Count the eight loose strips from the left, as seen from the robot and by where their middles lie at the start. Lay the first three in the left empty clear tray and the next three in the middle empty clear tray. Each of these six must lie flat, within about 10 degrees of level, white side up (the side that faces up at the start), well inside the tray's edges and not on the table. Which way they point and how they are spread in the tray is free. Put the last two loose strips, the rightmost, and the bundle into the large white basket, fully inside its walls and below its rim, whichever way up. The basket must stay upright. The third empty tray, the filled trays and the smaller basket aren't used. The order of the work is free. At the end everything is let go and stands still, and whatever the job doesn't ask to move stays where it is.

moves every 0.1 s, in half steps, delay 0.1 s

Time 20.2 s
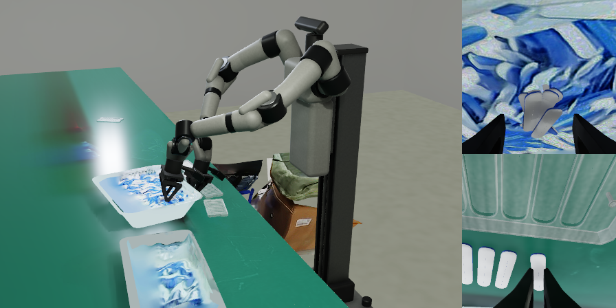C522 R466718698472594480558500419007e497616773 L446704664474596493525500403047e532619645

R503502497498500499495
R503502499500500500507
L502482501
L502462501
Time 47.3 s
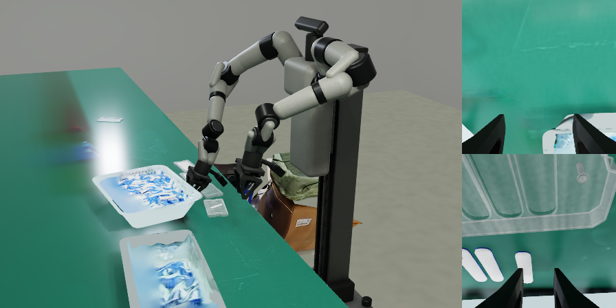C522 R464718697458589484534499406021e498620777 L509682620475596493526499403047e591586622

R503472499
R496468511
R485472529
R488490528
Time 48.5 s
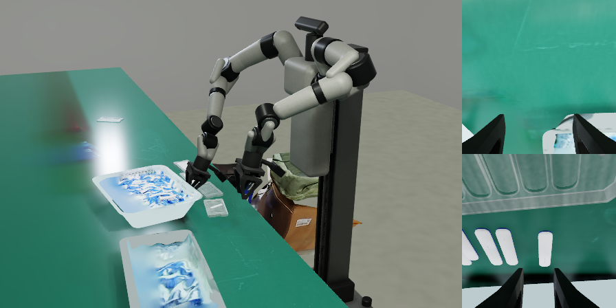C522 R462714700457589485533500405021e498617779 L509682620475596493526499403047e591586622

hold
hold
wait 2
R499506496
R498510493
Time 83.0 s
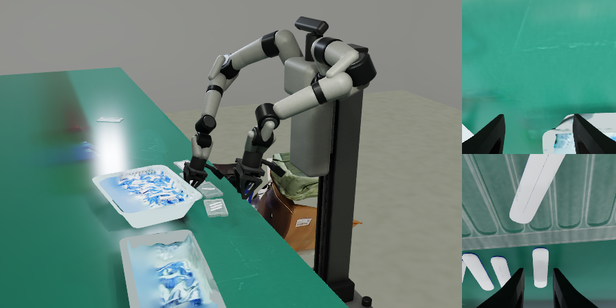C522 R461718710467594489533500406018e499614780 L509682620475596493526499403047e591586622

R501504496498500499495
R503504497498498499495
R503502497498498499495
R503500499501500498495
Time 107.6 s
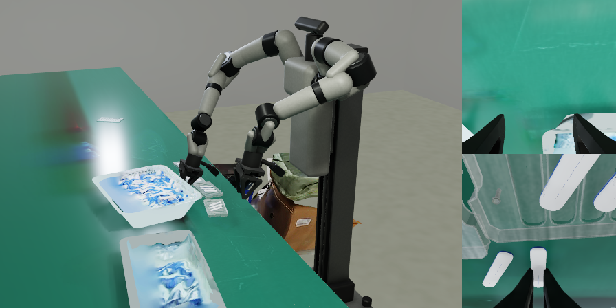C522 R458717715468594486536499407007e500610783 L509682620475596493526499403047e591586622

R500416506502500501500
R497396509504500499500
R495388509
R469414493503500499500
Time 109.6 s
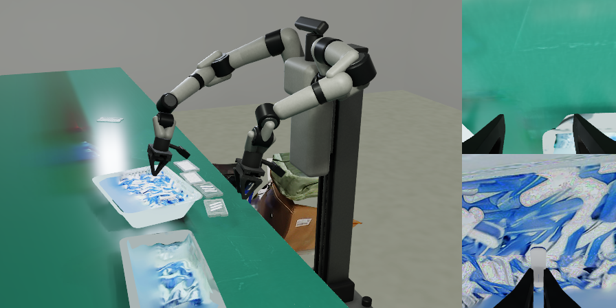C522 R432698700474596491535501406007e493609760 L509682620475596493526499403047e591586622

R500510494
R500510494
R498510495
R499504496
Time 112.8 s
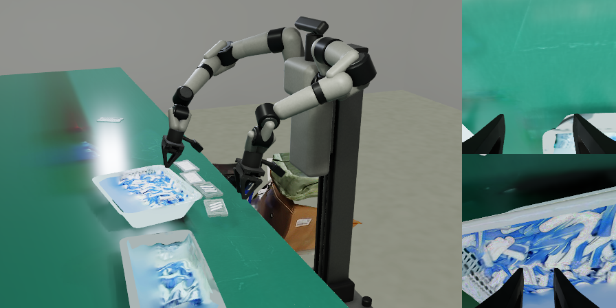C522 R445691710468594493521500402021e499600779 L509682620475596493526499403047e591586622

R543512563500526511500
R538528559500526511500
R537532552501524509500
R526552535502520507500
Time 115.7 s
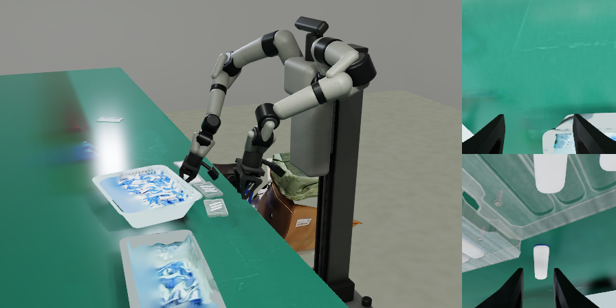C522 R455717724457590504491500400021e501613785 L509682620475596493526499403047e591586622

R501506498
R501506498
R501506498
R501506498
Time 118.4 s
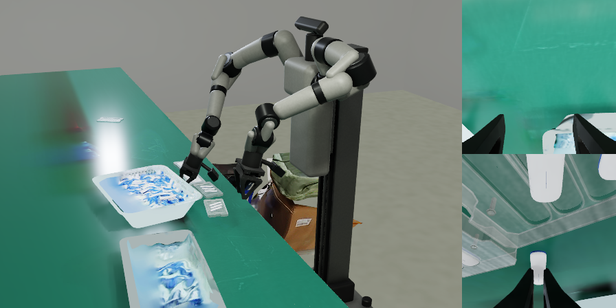C522 R455717722456590503492499400007e501612785 L509682620475596493526499403047e591586622

R502418513
R497396514501502496500
R495386513501502492500
R469414497501502492500
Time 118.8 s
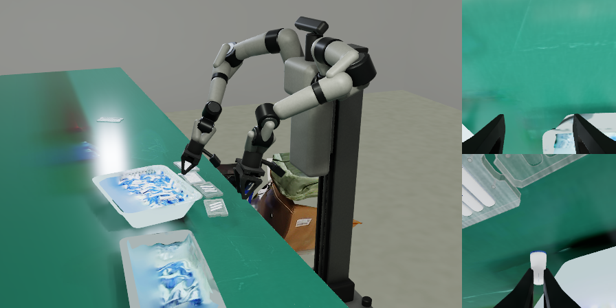C522 R457702723459591502492499400007e503603788 L509682620475596493526499403047e591586622

R442442479500502494500
R442470472502502490500
R452486463500500487500
R447496459500500489500
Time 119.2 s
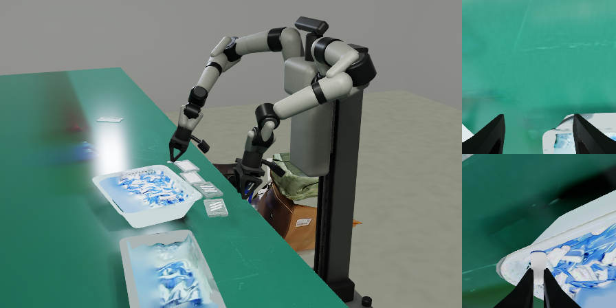C522 R446691719464593503491499400007e502599786 L509682620475596493526499403047e591586622

R445504459500500489500
R474510473502498490500
R477516475501498492500
R467518473500500494500
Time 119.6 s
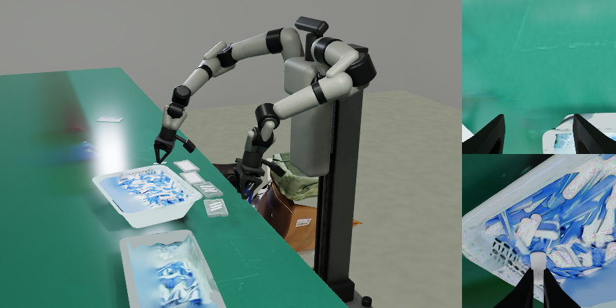C522 R435690712469595502491500400007e497603777 L509682620475596493526499403047e591586622

R465520474500502494500
R475516476
R483512481
R493516491501498496500
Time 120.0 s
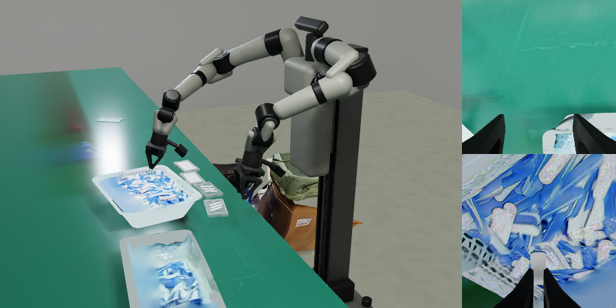C522 R428694707472596502491500400007e494609768 L509682620475596493526499403047e591586622

R498520495
R498520499
R501516498
R499510496
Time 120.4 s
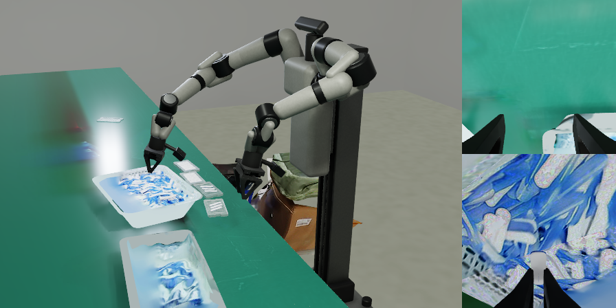C522 R428698707473596504491501400007e494611766 L509682620475596493526499403047e591586622

R498508495
R498510495
R498512495
R499508496
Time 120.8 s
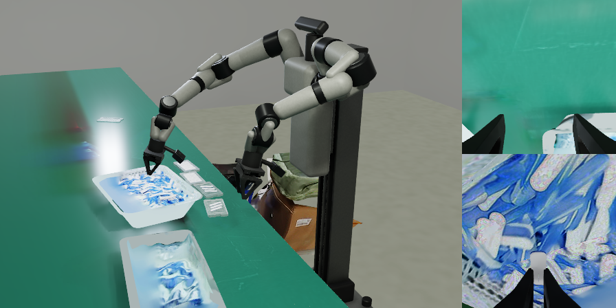C522 R427699707473596504491501400007e493612765 L509682620475596493526499403047e591586622

R501504498
hold
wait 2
R500514500499500497500
R501530498
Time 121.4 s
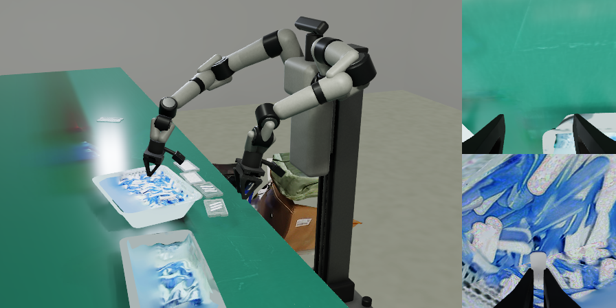C522 R427700707473596503491501400007e493614764 L509682620475596493526499403047e591586622

R503532499
R506526496
R501510496498500499514
R499500497498500499509
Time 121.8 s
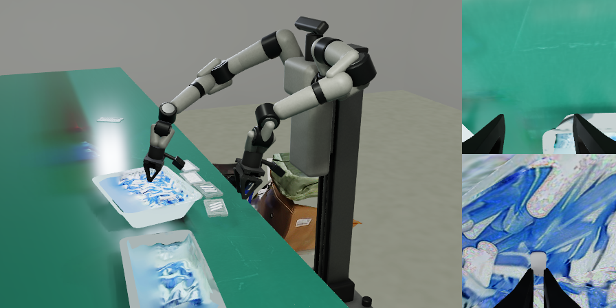C522 R427706707474597503491501400011e493616762 L509682620475596493526499403047e591586622

hold
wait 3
R501486498
R501472498
R508440503
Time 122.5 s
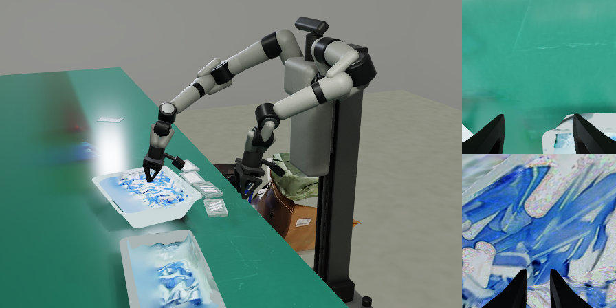C522 R428704705475597501492499400016e494614764 L509682620475596493526499403047e591586622

R512414515
R534414540503502503540
R557428559503504503540
R562456563504504501525
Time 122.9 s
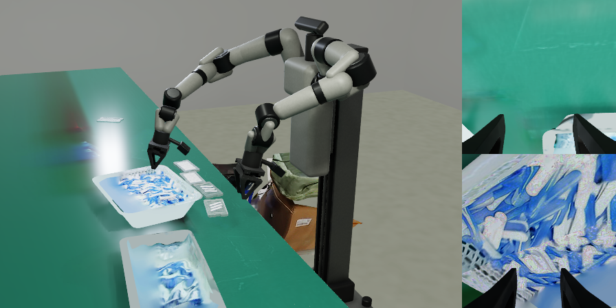C522 R437689708474597500494498400050e496605773 L509682620475596493526499403047e591586622

R546472555504504501506
R536478541
R531482531
R522486523
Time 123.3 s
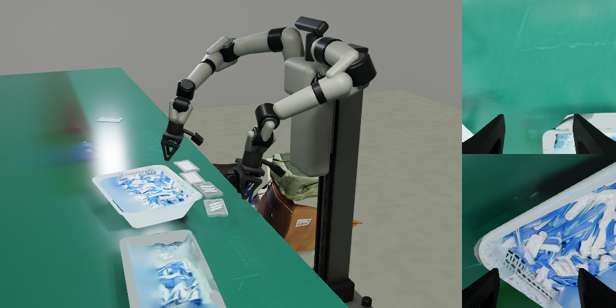C522 R445685715474597501493499400055e500598783 L509682620475596493526499403047e591586622

R518490521
R517490517
R515492516
R512492515
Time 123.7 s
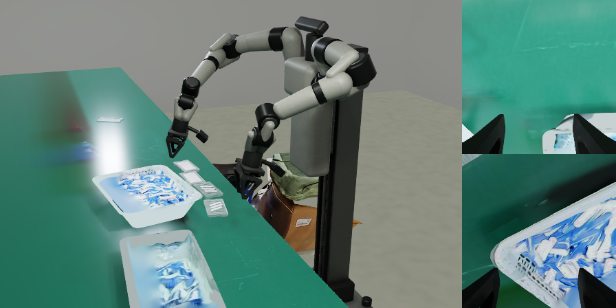C522 R448684717474597501493499400055e502595786 L509682620475596493526499403047e591586622

R510492512
R510494512
R510492512
R510494512
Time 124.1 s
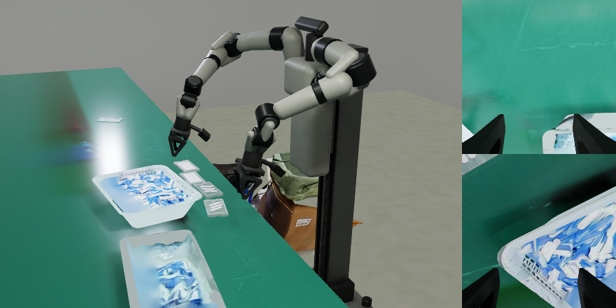C522 R451683719474596501493499400055e504594788 L509682620475596493526499403047e591586622

R507494509
R504496508
R502498507
R502498507
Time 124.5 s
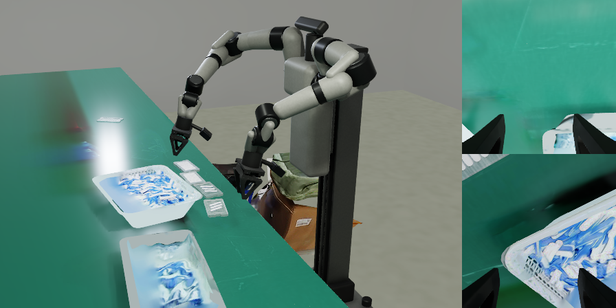C522 R451682720474596501493499400055e504593788 L509682620475596493526499403047e591586622

R502498507
R502498507
R502498507
R502498507
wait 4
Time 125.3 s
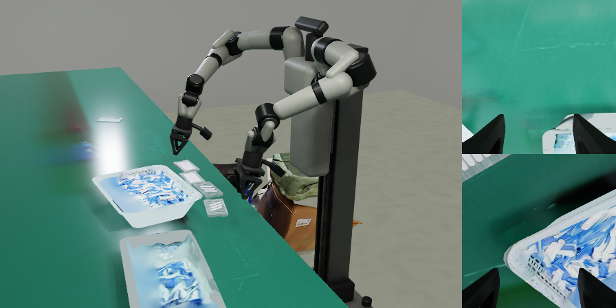C522 R451682720474596501492499400055e505593789 L509682620475596493526499403047e591586622

hold
hold
hold
hold
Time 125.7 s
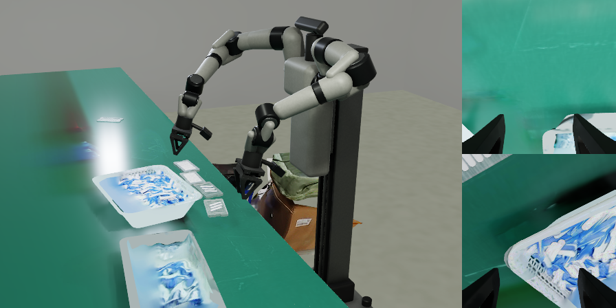C522 R451682720474596502492499400055e505593789 L509682620475596493526499403047e591586622

hold
hold
hold
hold
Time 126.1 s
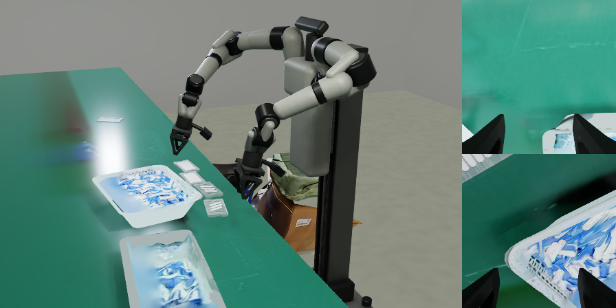C522 R451682720474596502492500400055e505593789 L509682620475596493526499403047e591586622

hold
hold
hold
hold
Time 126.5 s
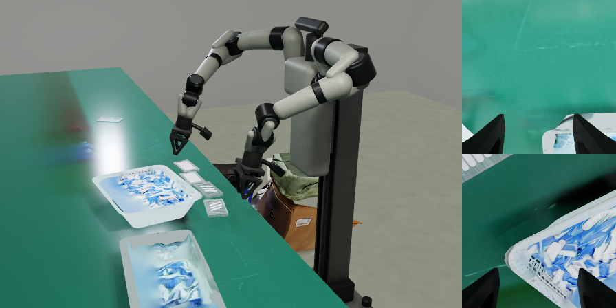C522 R451682720474596502492500400055e505593789 L509682620475596493526499403047e591586622

done
